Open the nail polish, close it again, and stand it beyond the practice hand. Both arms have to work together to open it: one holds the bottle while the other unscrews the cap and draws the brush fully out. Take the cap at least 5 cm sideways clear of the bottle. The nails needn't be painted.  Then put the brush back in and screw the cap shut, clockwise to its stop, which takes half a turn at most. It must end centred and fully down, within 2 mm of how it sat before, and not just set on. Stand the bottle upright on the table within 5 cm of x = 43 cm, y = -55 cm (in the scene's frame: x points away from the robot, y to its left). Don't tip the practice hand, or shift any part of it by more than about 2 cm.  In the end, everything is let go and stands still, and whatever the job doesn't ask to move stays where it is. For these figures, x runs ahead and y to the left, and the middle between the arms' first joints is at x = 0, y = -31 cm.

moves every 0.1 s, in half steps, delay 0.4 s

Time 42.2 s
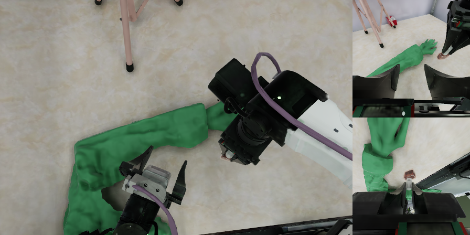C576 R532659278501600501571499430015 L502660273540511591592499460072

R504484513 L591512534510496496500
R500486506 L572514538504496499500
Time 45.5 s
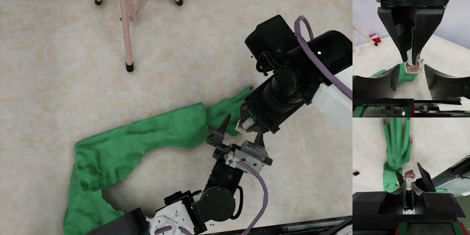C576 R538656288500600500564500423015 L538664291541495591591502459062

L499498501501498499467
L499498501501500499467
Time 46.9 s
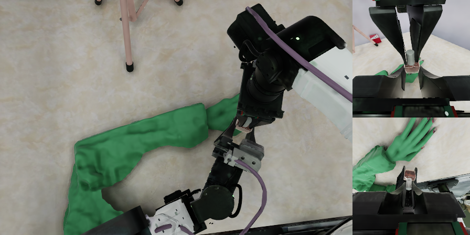C576 R537656289499600500600501498015 L538664292541494591591501459034

R501458496499464499490
R501452496499478499490
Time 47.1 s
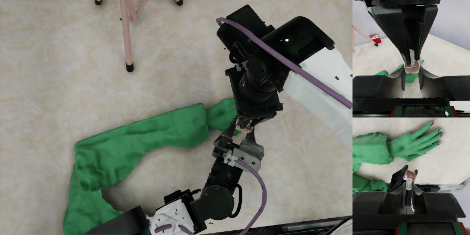C576 R536655289499600500595501530015 L538664292541494591591501459034

R501448496497486497490
R503448494499488496490
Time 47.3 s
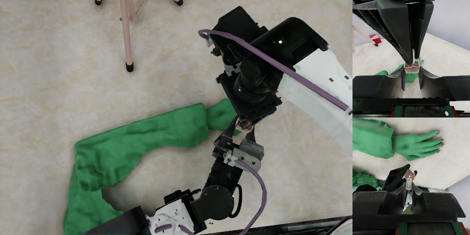C576 R536653289499600501589501546015 L538664292541494591591501459034

R508454492496490496490
R517462486494492494490
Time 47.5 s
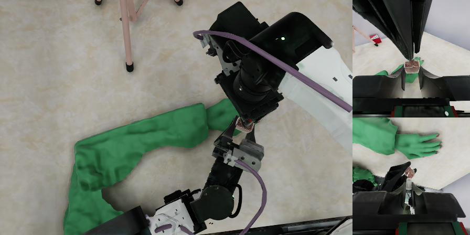C576 R536649289499600501586501551015 L538664292541494591591501459034

R540476486492494494490
R559486491493494496490
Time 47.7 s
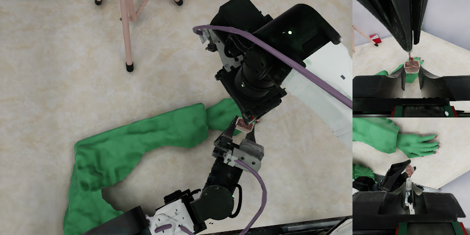C576 R535645291498600503586501552015 L538664292541494591591501459034

R592496498493494496490
R615496501497494497490
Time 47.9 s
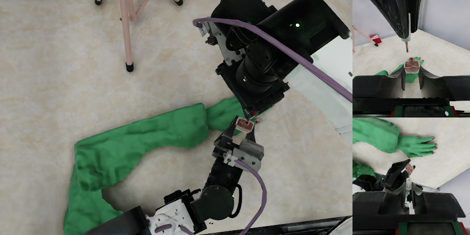C576 R536641291498600503585500553015 L538664292541494591591501459034

R613494494499492499490
R598488493501490501490
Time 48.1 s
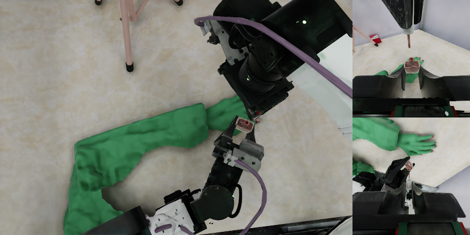C576 R538640291499600502585500553015 L538664292541494591591501459034

R562488494503488503490
R537496494501488501490
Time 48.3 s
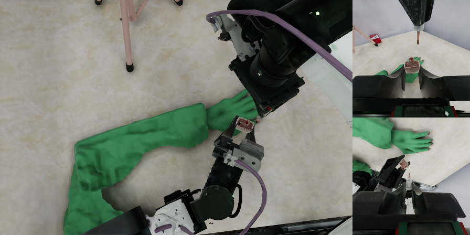C576 R546641292501600499586500552015 L538664292541494591591501459034

R510500490500490503490
R497502486499490501490
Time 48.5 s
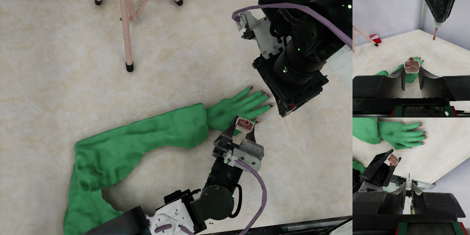C576 R555640293501600499586500551015 L538664292541494591591501459034

R469502483500494503490
R443502480500494503490
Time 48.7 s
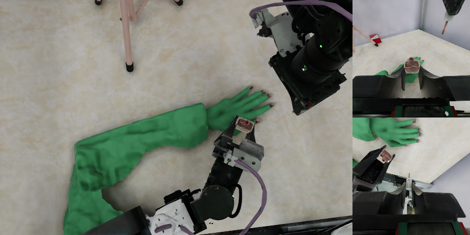C576 R558639293501600500586500552015 L538664292541494591591501459034

R411502476
R385502476
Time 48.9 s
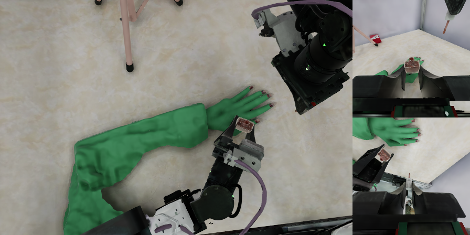C576 R559639293501600500585500553015 L538664292541494591591501459034

R390506483
R405512485497506500490
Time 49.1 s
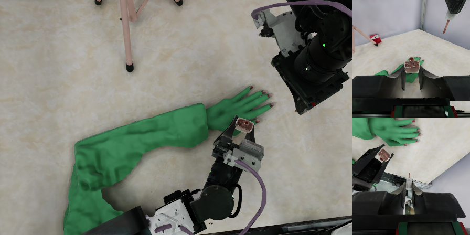C576 R557639293501600500584500554015 L538664292541494591591502459034

R442518485496508499490
R465520487497508500490
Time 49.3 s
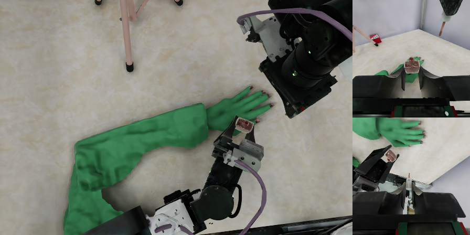C576 R549639291500600501582500557014 L538664292541494591591502459034

R483518489499506499490
R489516492
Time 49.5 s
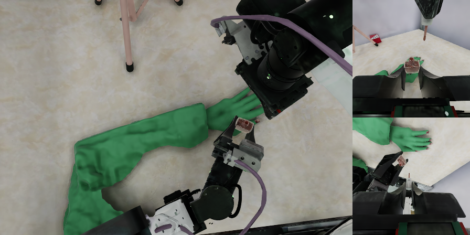C576 R541640291499600501582500558014 L538664292541494591591502459034

R492516492
R493516490
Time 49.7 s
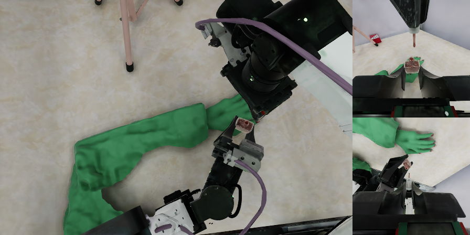C576 R538641290500600500583500556014 L538664292541494591591502459034

R493514490
R493514490
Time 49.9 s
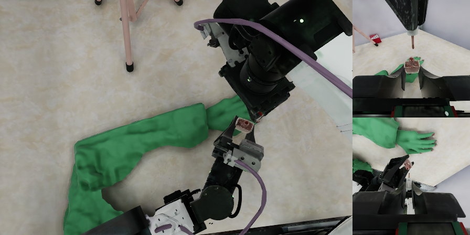C576 R537641290500600500584500555014 L538664292541494591591502459034

R494510492
R496504496
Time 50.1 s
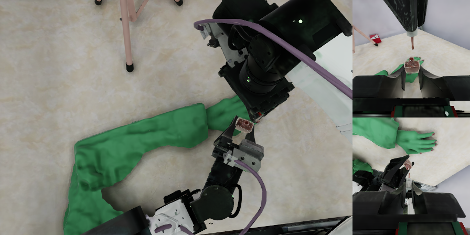C576 R537641290500600500584500555014 L538664292541494591591502459034

hold
hold
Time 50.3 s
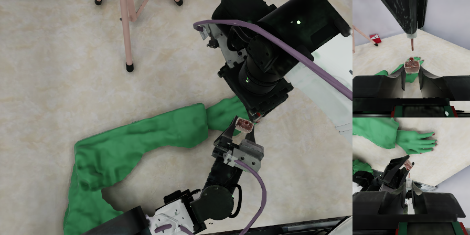C576 R537642289501600499584500555014 L538664292541494591591502459034

hold
hold
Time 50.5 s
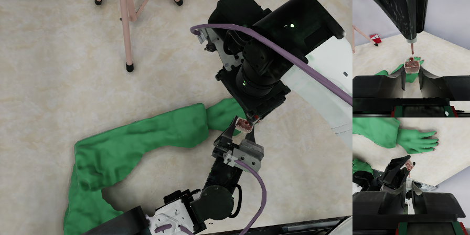C576 R536643289501600499583500555014 L538664292541494591591502459034

hold
hold
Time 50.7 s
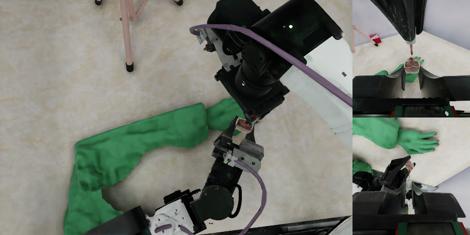C576 R536643289501600500584500555014 L538664292541494591591502459034

R501500499
R501502499
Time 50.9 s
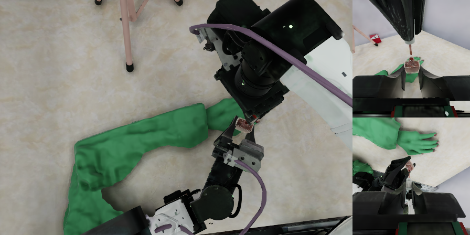C576 R536643289500600500584500555014 L538664292541494591591502459034

R501506499
R500508500
R499510501
R497510503
R497508503
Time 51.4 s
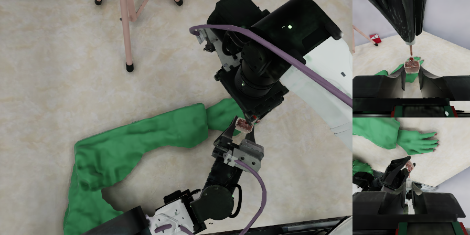C576 R536644289501600499584500555014 L538664292541494591591502459034

R499508504
R499506504
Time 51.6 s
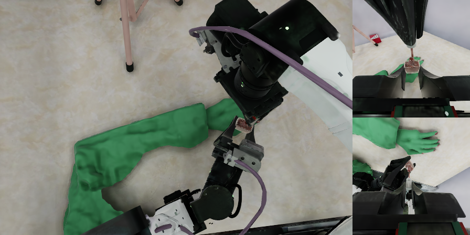C576 R536646288502600498584500555014 L538664292541494591591502459034

R499508504504500504490
R499506501
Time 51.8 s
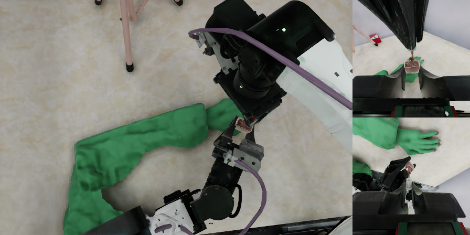C576 R536647288502600498584500555014 L538664292541494591591502459034

R500508500 L499496501
R501510499 L499494501
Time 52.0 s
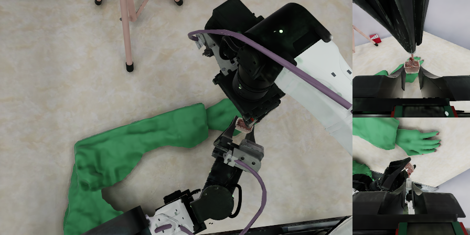C576 R536648289502600498584500555014 L538664292541494591591502459034

R500510500 L499494501
R500508500 L499494501
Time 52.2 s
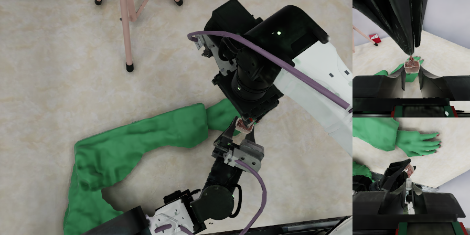C576 R536650289501600499584500555014 L538665292542495591591502459034

R500506500 L499494501
R500508500 L499496501
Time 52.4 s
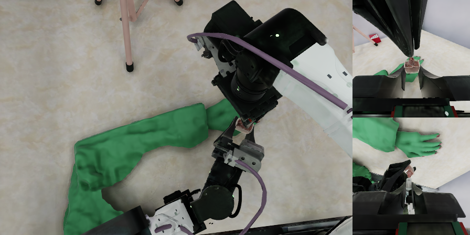C576 R536651289501600499584500555014 L538665292542495591591502458034

R500508500 L499494501
R500508500 L499496501
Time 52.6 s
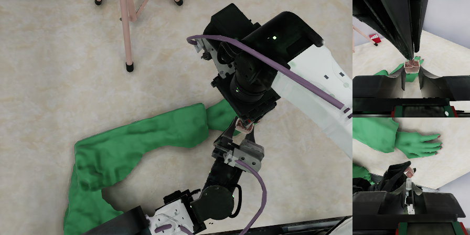C576 R536653289502600498584500555014 L538665292542495591591502458034

R500508500 L499496501
R501508501503504503490 L499496501
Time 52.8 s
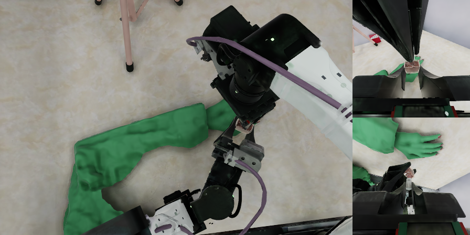C576 R536654289502600498584499555014 L538665292542495591591502458034

R501510501503510503490 L499494501
R503510503501526501490 L499494501
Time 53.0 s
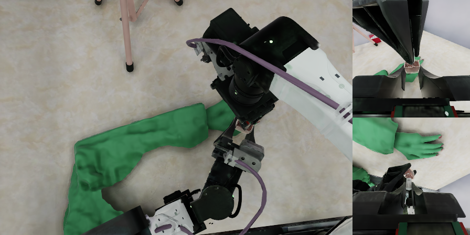C576 R536656289501600499584500555014 L538665292542495591591502458034

R503512503501542501490 L500492503
R506510503500556500490 L501488501
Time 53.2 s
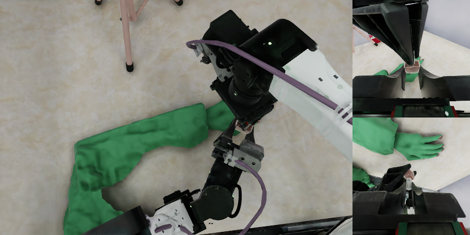C576 R536656289501600499584500555015 L538665292542495591591502458034

R506510503499568501490 L503486503
R506508503499582501490 L503484503
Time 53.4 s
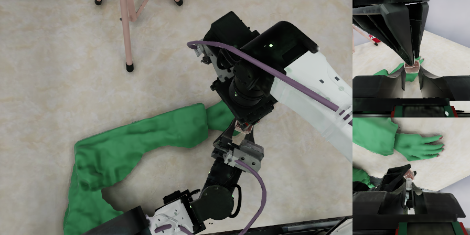C576 R536657289500600500585500553015 L538666291542496591591503458034

R507506501499592501490 L503484503
R508504500499610501490 L503484503501498493490
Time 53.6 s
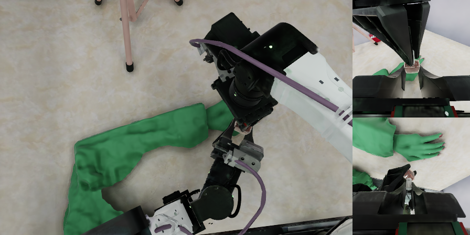C576 R536658289501600500590499544015 L537666291542496591591504458034

R510500501499624501490 L503484503501498493490
R510498499499638501490 L503484503503500494490
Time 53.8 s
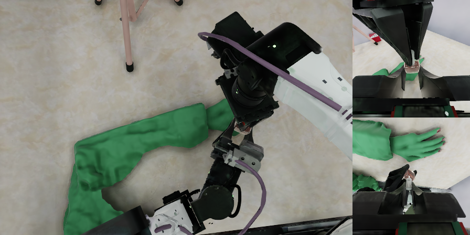C576 R536658289501600500596499529015 L537666291542497591591504458034

R510494499497646500490 L504486501
R511492497497646500490 L504486501
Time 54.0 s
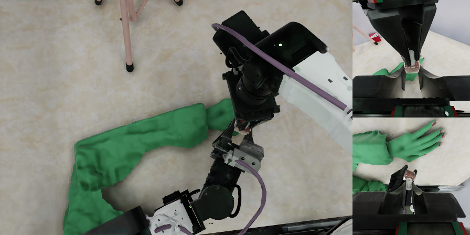C576 R536658289500600501600500507015 L537666291542497591591504458034

R510492496496644501490 L504488501
R510494496494620500490 L503492503
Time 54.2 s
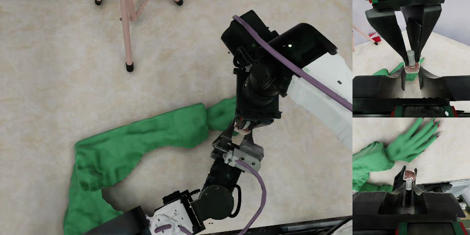C576 R536658289500600501597501477015 L537666291542496591591504458034

R508494497494596500490 L503494503
R507494499494562500490 L501496501
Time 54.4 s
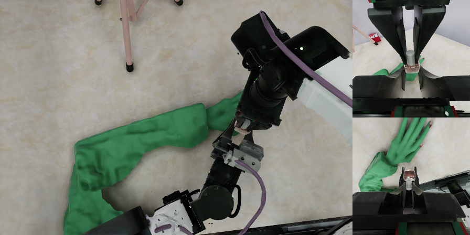C576 R537657288499600502585502447015 L538665291542495591591503458034

R506496500494542500490
R504498499494528500490
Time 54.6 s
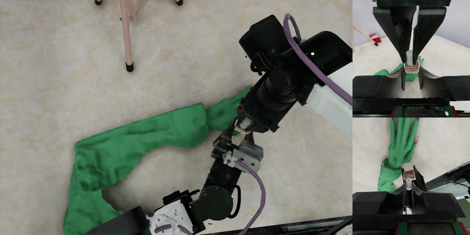C576 R537657288499600502564502424015 L538665291542495591591503458034

R506498500496520501490
R506498500496516501490
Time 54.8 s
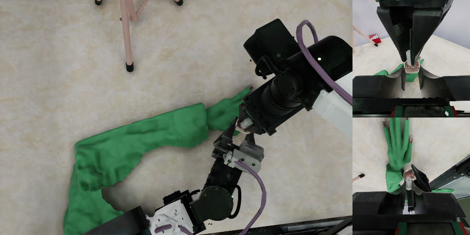C576 R537656288500600502553502415015 L538664291542494591591502458034

R506498500496514501490
R504498499496512501490
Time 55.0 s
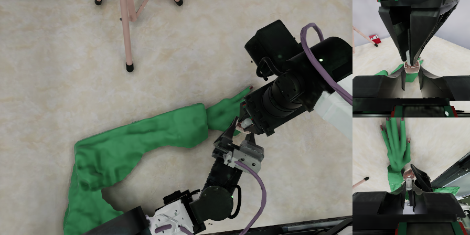C576 R537656288501600502548501412015 L538664291542494591591502458034

R504500499497510500490
hold
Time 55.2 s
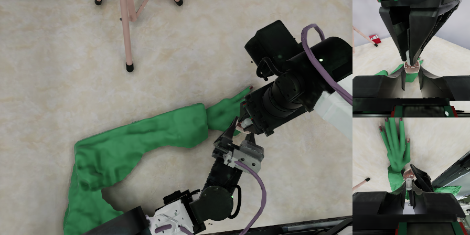C576 R537656288501600502547501412015 L538664291542494591591502458034

hold
hold
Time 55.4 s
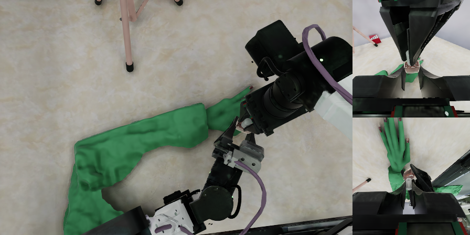C576 R537656288500600501544501410015 L538664291542494591591502458034

L499504501
L499504501
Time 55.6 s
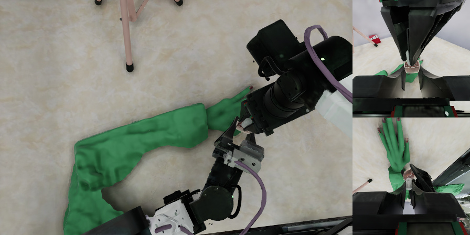C576 R537656288500600500542500409015 L538664291542494590591502458034

hold
hold
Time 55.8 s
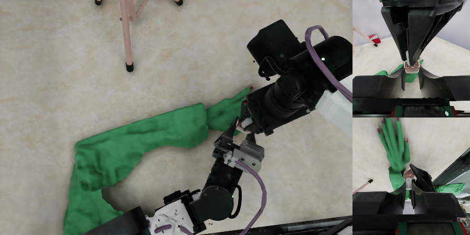C576 R538656288500600500541500409015 L538664291542494590591502458034

L500504500499498501538
L500504500499498501538
